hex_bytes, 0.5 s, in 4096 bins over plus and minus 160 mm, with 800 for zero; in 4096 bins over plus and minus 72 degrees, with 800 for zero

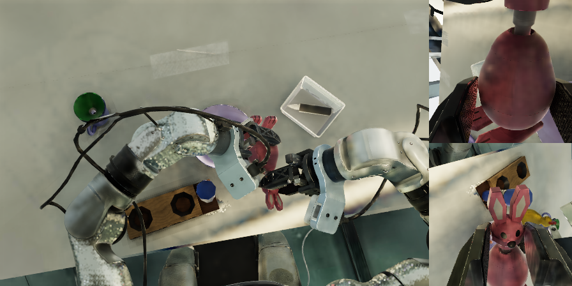R 92 641 72, -68 71 -19, -73 -66 15, 29. L 82 668 134, 71 70 2, -65 67 -35, 54. Camera 822, 0 98 22, 100 0 0

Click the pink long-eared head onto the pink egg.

75E7DF8008197D5816FFF8987C482280983C82AD71
